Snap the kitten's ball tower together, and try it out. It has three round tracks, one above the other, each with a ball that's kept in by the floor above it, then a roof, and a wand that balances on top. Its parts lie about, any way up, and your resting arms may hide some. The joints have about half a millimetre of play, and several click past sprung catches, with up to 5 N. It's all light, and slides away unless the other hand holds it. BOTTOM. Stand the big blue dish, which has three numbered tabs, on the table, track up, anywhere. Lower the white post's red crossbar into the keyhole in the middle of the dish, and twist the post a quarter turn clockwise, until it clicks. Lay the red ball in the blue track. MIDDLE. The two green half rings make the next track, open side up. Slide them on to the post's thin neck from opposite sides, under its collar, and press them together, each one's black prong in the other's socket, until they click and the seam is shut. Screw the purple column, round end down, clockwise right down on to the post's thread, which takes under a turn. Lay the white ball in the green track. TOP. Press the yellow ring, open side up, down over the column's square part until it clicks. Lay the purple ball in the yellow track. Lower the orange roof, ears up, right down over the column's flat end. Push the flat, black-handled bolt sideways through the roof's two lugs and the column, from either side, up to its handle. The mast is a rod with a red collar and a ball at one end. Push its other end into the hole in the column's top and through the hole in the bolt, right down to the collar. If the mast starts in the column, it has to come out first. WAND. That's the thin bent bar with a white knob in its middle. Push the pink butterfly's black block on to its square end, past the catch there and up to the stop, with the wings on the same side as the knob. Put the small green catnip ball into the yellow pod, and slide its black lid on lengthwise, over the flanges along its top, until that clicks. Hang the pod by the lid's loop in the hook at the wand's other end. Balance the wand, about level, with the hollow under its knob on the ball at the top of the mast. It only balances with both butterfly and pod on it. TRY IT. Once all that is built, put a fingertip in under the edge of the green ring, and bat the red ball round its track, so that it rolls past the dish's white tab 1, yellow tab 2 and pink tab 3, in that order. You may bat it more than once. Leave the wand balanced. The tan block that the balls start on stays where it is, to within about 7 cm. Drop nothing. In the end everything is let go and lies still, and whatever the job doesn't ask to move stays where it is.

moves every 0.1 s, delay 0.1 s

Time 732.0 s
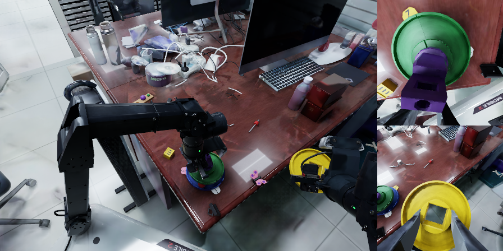C550 R577611313509564576599501487048 L502648334504600501535499406025

L502507501
L502503501
L501502500501500500514
L501501500500500500508
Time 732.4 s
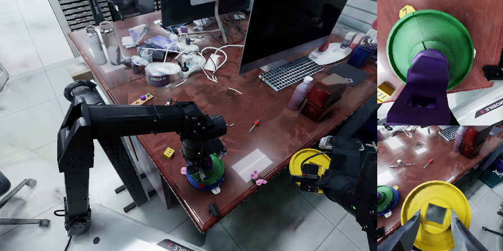C550 R577611313509564576599501487048 L502649334505600501535499406026

L501501501500500500505
hold
hold
hold
